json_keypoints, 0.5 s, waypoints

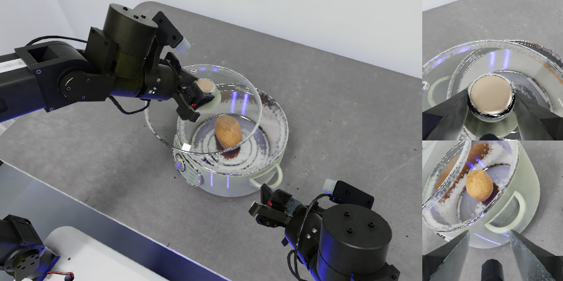R 277 -71 168, 62 56 -54, 25 -80 -55, 40. L 388 121 227, 65 -44 -61, -56 -83 1, 45. Camera 86 -41 606, 47 22 -85, 43 -90 0
{"right": {"points": [202.8, -139.0, 233.1, 269.9, -47.2, 184.4, 284.8, -95.3, 151.5]}, "left": {"points": [309.7, 174.7, 300.1, 370.1, 94.4, 226.9, 406.3, 148.6, 226.4]}}

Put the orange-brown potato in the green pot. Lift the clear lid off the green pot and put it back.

{"right": {"points": [166.1, -141.6, 168.3, 270.6, -75.6, 170.7, 269.3, -98.4, 115.7]}, "left": {"points": [314.3, 107.5, 282.4, 390.4, 49.2, 209.4, 400.9, 66.2, 209.6]}}
